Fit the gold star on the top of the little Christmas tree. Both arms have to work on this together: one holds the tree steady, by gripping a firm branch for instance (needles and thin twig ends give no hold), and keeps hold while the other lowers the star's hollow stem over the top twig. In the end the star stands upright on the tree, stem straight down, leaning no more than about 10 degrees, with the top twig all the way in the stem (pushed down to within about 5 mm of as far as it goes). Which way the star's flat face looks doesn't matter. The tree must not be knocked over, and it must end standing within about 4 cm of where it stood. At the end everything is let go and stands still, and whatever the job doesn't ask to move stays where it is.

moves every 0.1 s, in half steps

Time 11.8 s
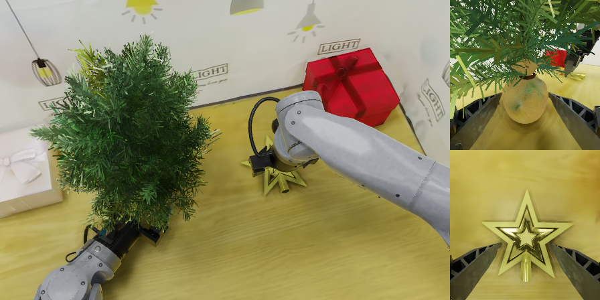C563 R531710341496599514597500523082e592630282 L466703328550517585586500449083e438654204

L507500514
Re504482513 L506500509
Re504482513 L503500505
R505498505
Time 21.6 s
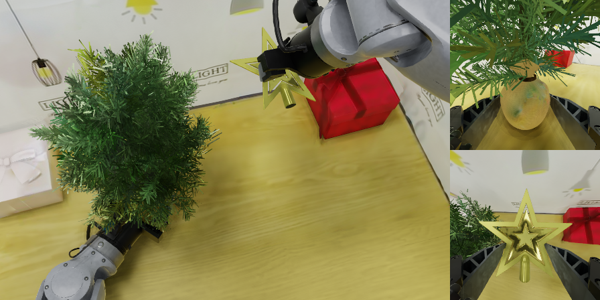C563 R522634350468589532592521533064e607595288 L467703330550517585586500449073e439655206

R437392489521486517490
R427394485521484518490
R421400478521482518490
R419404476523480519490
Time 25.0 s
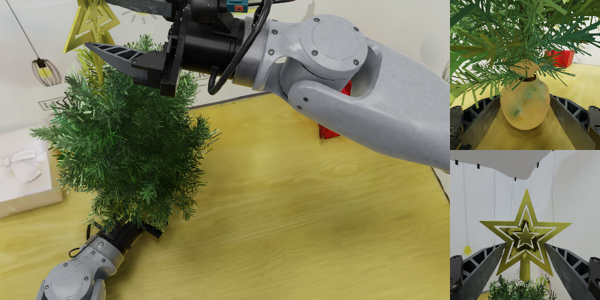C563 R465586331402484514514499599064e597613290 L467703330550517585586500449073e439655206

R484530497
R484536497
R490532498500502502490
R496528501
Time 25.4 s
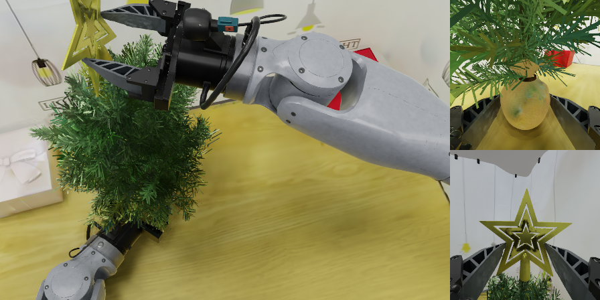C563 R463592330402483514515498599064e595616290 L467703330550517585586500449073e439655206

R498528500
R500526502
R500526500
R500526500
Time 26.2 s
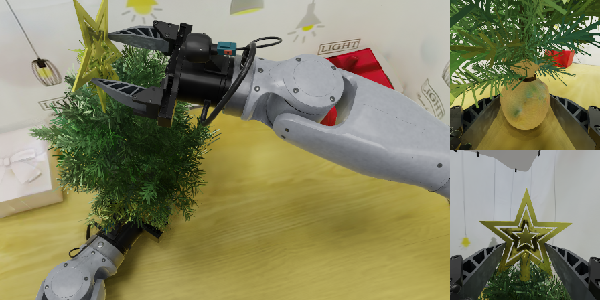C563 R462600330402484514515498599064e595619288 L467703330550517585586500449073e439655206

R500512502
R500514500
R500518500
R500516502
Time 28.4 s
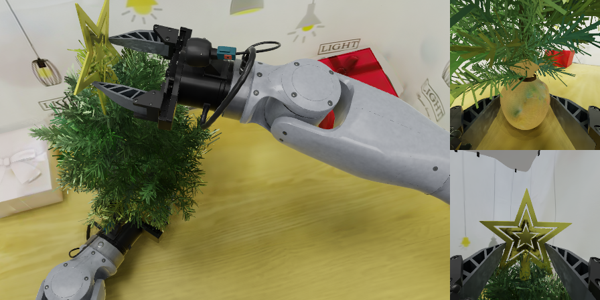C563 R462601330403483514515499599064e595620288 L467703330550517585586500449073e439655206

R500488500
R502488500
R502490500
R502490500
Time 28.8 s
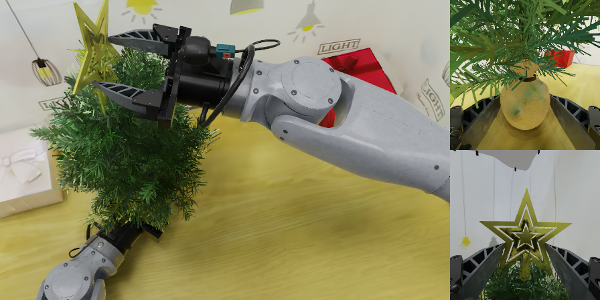C563 R462601330402484514515499599064e595620288 L467703330550517585586500449073e439655206

R502490500
R502490500
R502492500
R500494500
R500496500
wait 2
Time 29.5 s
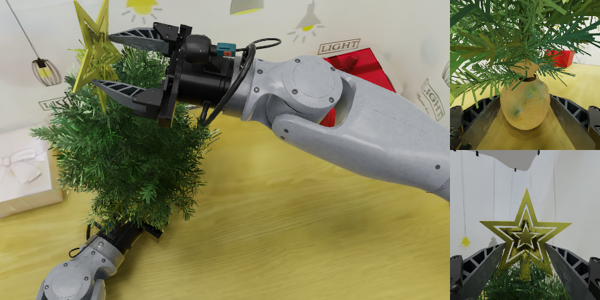C563 R462601330402484515515499599064e595620288 L467703330550517585586500449073e439655206

R500498500500500500519 L500500500500500500514
R500498500500500500519 L500500500500500500511
R500498500500500500514 L500500500500500500507
hold
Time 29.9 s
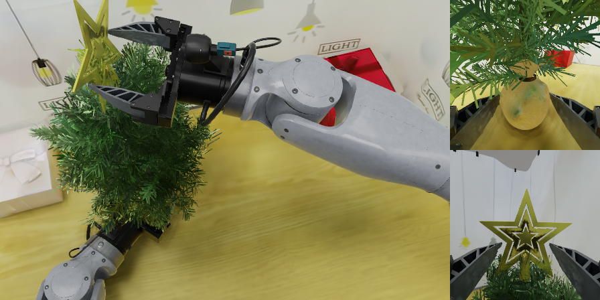C563 R462600330402483515515499599081e595619288 L467703330550517585586500449082e438655206

hold
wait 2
R515500497 L489498482
R531498496 L479496463
R544488497 L469498449
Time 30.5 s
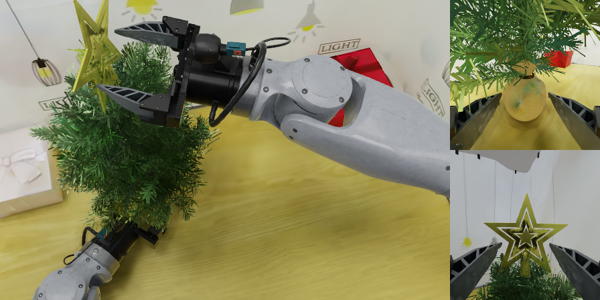C563 R465600330402483515515499599081e597619287 L466702327550517585586500449082e437654203

R546476497 L468498445
R544470497 L465494442
R537474497 L466492444
R531478498 L471492451
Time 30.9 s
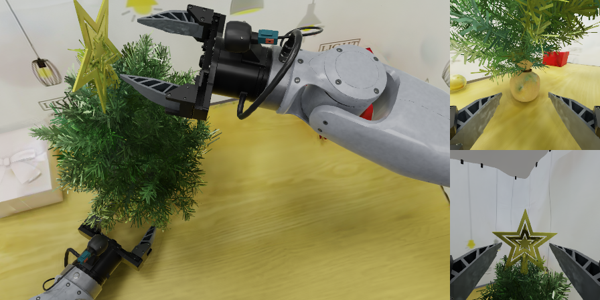C563 R474594329403483515515499599081e604615283 L459700315550517585586500450082e433650193

R517488497 L477494461
R504496499 L482494468
L485496474
L488496479
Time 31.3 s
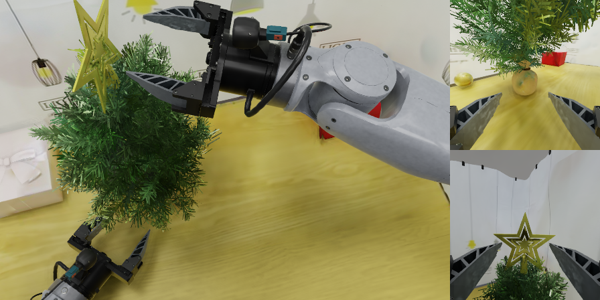C563 R475593329402484515515499599081e606614283 L456699309550517585586500450082e431647188

L489498484
L491498486
L493498486
L493496486
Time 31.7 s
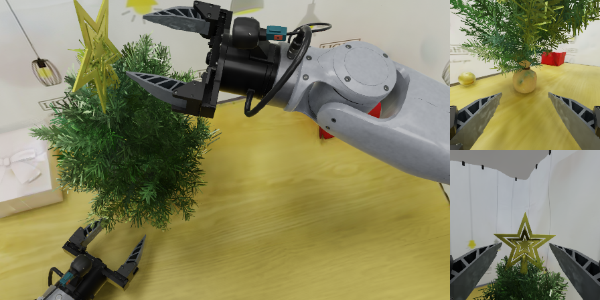C563 R475593329402484515515499599081e606614283 L454699307550517585586500450082e430646186

L493496486
L494498491
L497500495
hold
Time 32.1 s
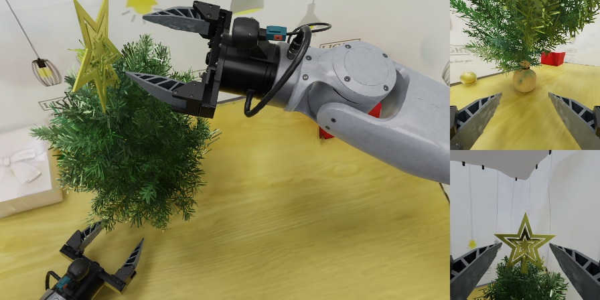C563 R475593329402484515515499599081e606614283 L453698305550517585586500450082e430645185

hold
hold
hold
hold
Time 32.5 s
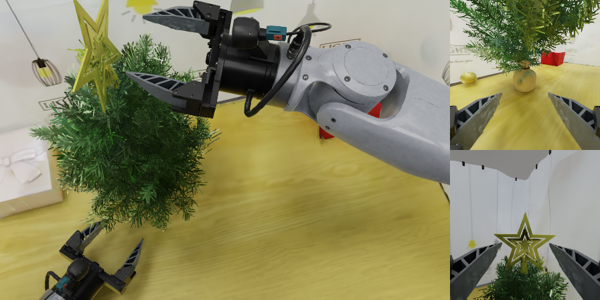C563 R475593329402484515515499599081e606614283 L453698305550517585586500449082e430645185

hold
hold
hold
hold
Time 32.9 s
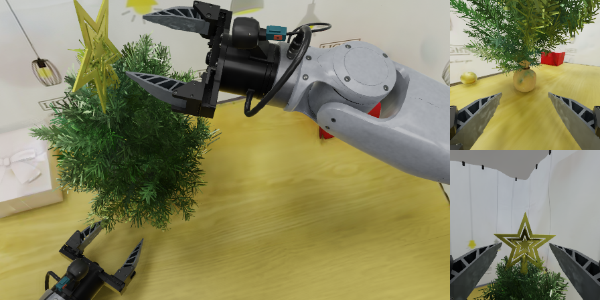C563 R475593329402484515515499599081e606614283 L453698305550517585586500449082e430645185

hold
hold
hold
hold
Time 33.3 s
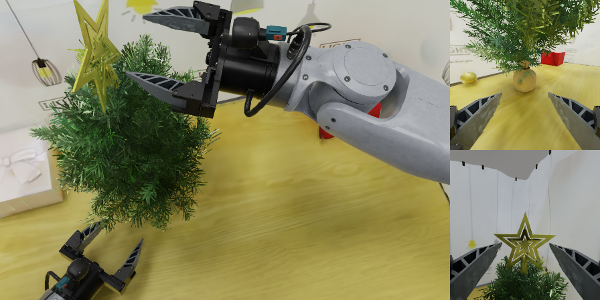C563 R475593329402484515515499599081e606614283 L453698305550517585586500449082e430645185

done
